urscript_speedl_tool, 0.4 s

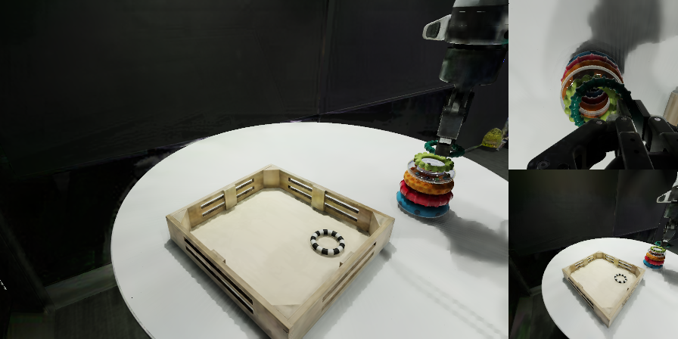R 328 223 456, -1 100 -1, -61 -1 -79, 11. Camera 376, -2 49 87, 100 4 0

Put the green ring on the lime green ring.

speedl(in_tool([-0.002, -0.002, -0.001, 0.00, 0.00, 0.00]), a=5)
rq_move(254)
